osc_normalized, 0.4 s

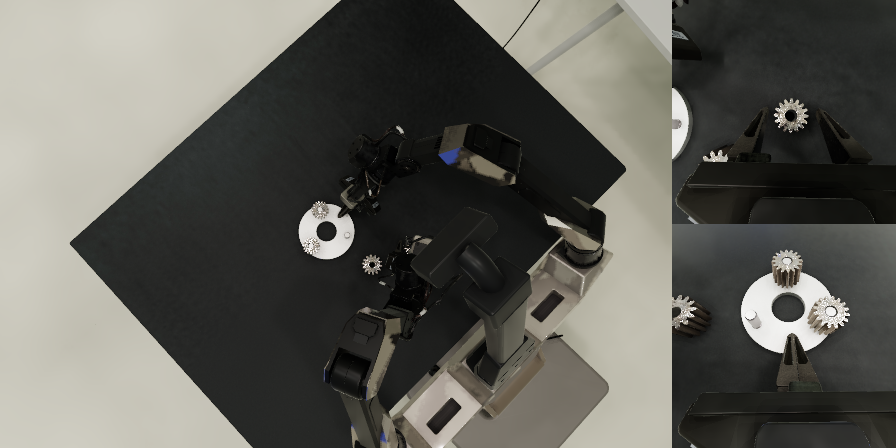R 416 35 18, 0 83 -56, 100 1 0, 0. L 233 -35 31, 36 -61 -70, -86 -51 0, 68. Camera 284 153 1145, 11 -8 -99, -69 -72 -2

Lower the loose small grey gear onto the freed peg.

[0.000, 0.000, 0.000, 0.000, 0.000, 0.000, 1.00, -0.001, -0.002, -0.021, 0.002, -0.001, 0.006, 0.75]
